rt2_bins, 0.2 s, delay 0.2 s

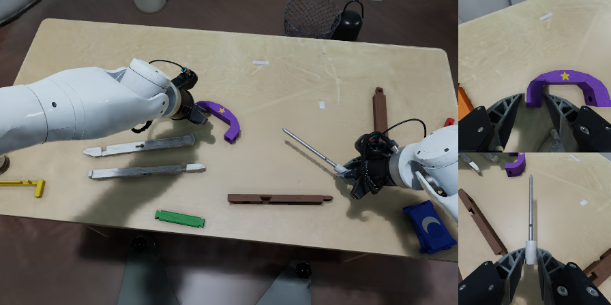R 480 -272 63, 24 40 -88, 85 -52 0, 17. L 604 98 27, 44 -22 -87, -46 -89 -1, 38. Camera 181 -62 745, 41 7 -91, 17 -99 0

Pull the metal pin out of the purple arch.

0 102 99 121 128 129 123 255 117 133 147 128 128 128 128
